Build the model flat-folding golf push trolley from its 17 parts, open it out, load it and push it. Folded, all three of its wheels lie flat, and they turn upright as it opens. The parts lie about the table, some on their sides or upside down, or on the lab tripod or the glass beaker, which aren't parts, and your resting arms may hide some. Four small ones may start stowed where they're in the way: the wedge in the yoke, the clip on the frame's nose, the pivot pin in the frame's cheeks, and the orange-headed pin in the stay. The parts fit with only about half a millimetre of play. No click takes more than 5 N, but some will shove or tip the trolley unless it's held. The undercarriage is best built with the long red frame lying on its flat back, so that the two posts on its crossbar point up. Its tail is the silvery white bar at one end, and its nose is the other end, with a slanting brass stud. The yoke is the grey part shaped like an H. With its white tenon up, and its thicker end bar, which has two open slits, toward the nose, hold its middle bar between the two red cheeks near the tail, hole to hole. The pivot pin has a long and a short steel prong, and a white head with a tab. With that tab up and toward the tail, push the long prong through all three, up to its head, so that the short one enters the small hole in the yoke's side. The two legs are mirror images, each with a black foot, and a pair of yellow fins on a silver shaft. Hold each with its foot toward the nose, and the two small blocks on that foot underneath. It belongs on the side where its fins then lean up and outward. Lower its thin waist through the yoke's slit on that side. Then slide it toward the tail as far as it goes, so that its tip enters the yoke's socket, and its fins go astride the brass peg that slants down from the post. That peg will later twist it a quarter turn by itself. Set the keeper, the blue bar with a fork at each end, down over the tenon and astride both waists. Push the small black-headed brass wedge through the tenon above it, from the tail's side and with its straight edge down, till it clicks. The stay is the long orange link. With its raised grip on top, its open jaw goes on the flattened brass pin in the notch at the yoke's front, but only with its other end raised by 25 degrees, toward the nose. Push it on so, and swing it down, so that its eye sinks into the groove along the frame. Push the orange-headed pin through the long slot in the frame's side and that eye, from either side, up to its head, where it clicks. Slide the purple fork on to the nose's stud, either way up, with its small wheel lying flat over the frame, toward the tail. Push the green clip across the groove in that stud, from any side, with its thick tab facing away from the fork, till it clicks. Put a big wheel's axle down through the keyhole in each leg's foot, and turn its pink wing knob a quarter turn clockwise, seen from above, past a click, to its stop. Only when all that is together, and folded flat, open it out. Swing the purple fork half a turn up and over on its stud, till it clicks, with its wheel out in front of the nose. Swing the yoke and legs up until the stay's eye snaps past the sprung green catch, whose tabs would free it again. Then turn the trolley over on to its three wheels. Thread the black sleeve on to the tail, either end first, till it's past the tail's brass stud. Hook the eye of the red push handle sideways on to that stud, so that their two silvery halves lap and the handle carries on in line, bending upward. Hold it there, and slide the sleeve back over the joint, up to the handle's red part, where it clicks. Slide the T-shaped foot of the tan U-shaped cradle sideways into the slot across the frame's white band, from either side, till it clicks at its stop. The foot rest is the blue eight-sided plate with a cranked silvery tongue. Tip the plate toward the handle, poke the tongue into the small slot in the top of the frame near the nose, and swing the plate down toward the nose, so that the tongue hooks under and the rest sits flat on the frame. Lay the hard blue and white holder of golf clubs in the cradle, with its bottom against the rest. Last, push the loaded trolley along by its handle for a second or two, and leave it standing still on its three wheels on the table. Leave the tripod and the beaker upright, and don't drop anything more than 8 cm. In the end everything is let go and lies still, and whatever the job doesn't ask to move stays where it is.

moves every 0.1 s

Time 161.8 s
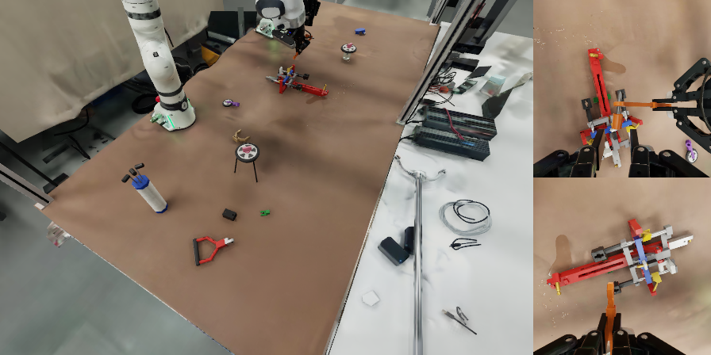C556 R537656539521591537426490566009e415552493 L547638562494593463438467429029e520547697

L496511493512506482500
L498516491513505481500
L502520492513505483500
L505518493507503491500
